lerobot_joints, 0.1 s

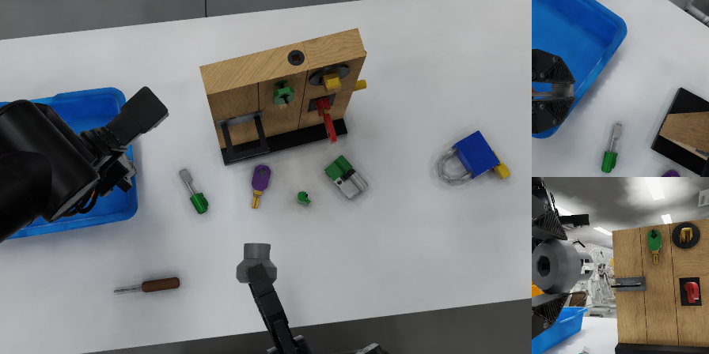R joints 13 -7 59 -79 -106 -40 42, 309 46 200, 95 29 5, 3 6 -100, 60. L joints -86 36 -121 -79 76 42 1, 513 242 144, 25 -3 -97, -79 -59 -18, 16. Camera 233 38 1178, 22 -2 -98, -11 -99 0
{"right_j1.pos": 13.0, "right_j2.pos": -7.4, "right_j3.pos": 58.9, "right_j4.pos": -78.7, "right_j5.pos": -106.0, "right_j6.pos": -40.2, "right_j7.pos": 42.3, "right_grip.pos": 58, "left_j1.pos": -86.2, "left_j2.pos": 36.3, "left_j3.pos": -120.7, "left_j4.pos": -79.4, "left_j5.pos": 76.3, "left_j6.pos": 42.0, "left_j7.pos": 1.0, "left_grip.pos": 15}

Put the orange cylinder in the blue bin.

{"right_j1.pos": 13.0, "right_j2.pos": -7.4, "right_j3.pos": 58.9, "right_j4.pos": -78.7, "right_j5.pos": -106.0, "right_j6.pos": -40.2, "right_j7.pos": 42.3, "right_grip.pos": 18, "left_j1.pos": -85.9, "left_j2.pos": 38.7, "left_j3.pos": -124.3, "left_j4.pos": -78.5, "left_j5.pos": 68.3, "left_j6.pos": 36.3, "left_j7.pos": -4.4, "left_grip.pos": 0}
